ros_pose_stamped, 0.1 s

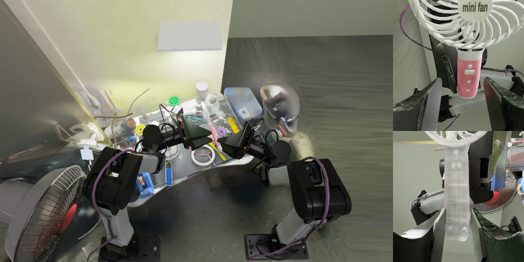R 311 -66 191, 43 90 11, -4 15 -99, 30. L 340 -23 183, 29 -95 9, -1 9 100, 50. Camera -11 14 860, 48 0 -88, -2 -100 -1
right_pose: {position: {x: 0.3107, y: -0.0658, z: 0.1910}, orientation: {x: -0.641, y: 0.180, z: -0.127, w: 0.735}}
right_gripper: {position: 0.0295}
left_pose: {position: {x: 0.3400, y: -0.0232, z: 0.1833}, orientation: {x: 0.668, y: 0.103, z: 0.104, w: 0.729}}
left_gripper: {position: 0.0505}

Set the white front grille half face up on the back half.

right_gripper: {position: 0.0000}
left_pose: {position: {x: 0.3458, y: -0.0330, z: 0.1902}, orientation: {x: 0.665, y: 0.105, z: 0.111, w: 0.731}}
left_gripper: {position: 0.0500}
